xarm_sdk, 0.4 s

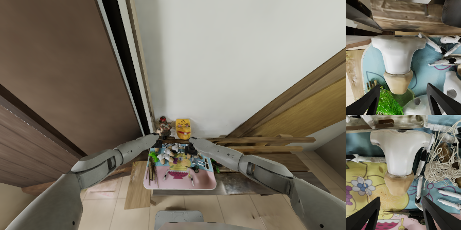R 545 -95 71, 1 0 -100, -11 -99 -1, 57. L 625 218 66, 15 0 -99, -2 -100 0, 64. Base. Camera 156 60 957, 72 0 -70, 0 -100 0
right.set_servo_cartesian([544.8, -95.4, 71.0, -179.7, -0.4, -6.3])
right.set_gripper_position(534)
left.set_servo_cartesian([625.0, 217.6, 66.2, 179.9, -8.4, -1.2])
left.set_gripper_position(603)
base.move(0.0, 0.0, 0.0)

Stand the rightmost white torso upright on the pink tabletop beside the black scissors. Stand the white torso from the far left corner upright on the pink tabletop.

right.set_servo_cartesian([563.5, -94.3, 73.0, -179.3, -0.8, -9.3])
right.set_gripper_position(543)
left.set_servo_cartesian([624.7, 218.1, 65.3, 180.0, -8.5, -1.0])
left.set_gripper_position(606)
